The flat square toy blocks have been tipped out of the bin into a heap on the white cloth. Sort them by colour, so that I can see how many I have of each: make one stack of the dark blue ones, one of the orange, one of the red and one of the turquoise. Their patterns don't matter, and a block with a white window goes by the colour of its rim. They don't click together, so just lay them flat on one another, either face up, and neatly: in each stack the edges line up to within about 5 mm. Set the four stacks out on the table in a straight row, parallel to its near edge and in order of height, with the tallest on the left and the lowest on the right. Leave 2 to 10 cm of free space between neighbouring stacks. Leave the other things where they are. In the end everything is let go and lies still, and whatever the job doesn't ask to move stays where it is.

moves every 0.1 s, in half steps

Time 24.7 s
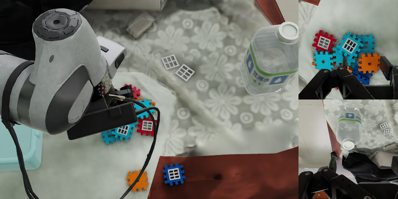C567 R572620323493588546402503479088e585576173 L477698323511599496404510476056e429558246

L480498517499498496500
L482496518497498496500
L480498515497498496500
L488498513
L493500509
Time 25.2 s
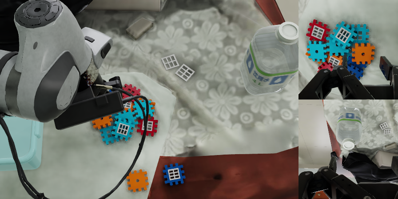C567 R572620323493588546402503479088e585576173 L472697327513599495404511474056e427558247

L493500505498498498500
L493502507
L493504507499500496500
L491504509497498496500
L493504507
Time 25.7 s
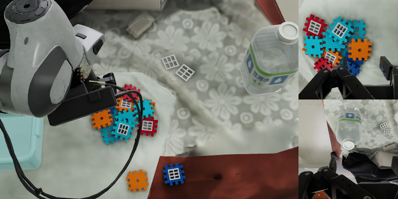C567 R572620323493588546402503479088e585576173 L469698329515599494405513472056e425559248

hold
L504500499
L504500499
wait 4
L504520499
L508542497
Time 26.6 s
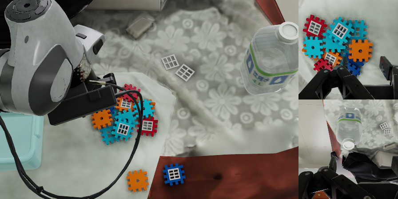C567 R572620323493588546402503479088e585576173 L470700329516598493405513472056e425560250

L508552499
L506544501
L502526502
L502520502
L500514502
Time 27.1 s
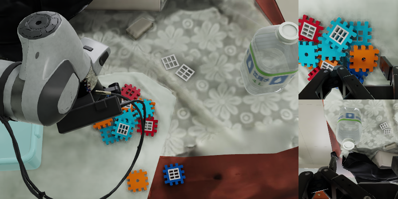C567 R572620323493588546402503479088e585576173 L472709328516598493405513472056e425564256

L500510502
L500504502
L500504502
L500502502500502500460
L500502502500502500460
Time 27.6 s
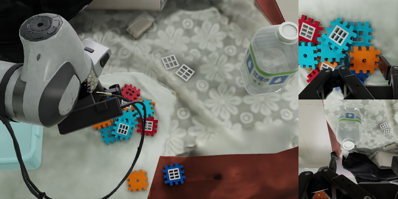C567 R572620323493588546402503479088e585576173 L472710328516598493405514472052e425565257

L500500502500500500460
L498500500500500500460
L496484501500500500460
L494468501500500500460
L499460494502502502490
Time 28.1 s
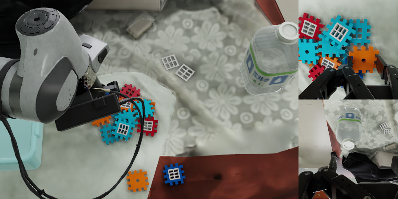C567 R572620323493588546402503479088e585576173 L471706329516599493405513473043e425563255

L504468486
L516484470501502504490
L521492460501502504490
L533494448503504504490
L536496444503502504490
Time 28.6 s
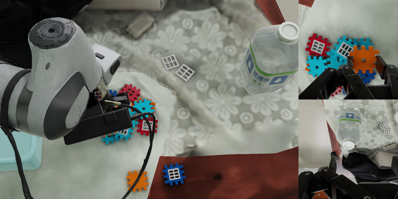C567 R572620323493588546402503479088e585576173 L477702320512599494404510476043e429558247

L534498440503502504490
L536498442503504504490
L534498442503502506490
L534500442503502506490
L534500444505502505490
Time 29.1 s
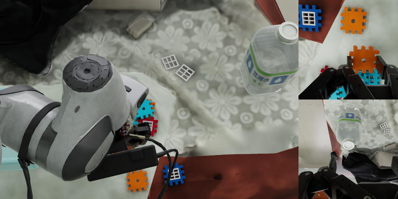C567 R572620323493588546402503479088e585576173 L486702304507600496402506479043e434555240

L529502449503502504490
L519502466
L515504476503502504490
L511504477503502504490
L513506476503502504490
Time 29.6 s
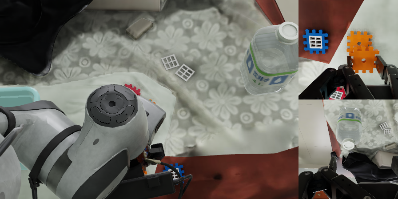C567 R572620323493588546402503479088e585576173 L492703296503600498402503481043e437554237

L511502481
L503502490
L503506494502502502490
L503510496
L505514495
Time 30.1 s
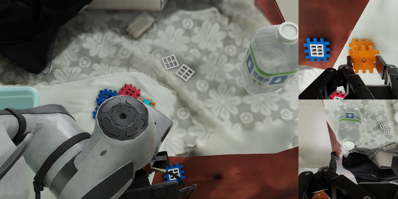C567 R572620323493588546402503479088e585576173 L493705293501600499402501482043e438554237

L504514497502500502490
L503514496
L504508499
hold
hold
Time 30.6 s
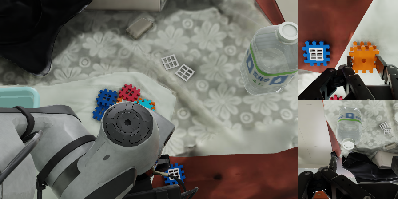C567 R572620323493588546402503479088e585576173 L493707292500600500402500482043e439555239

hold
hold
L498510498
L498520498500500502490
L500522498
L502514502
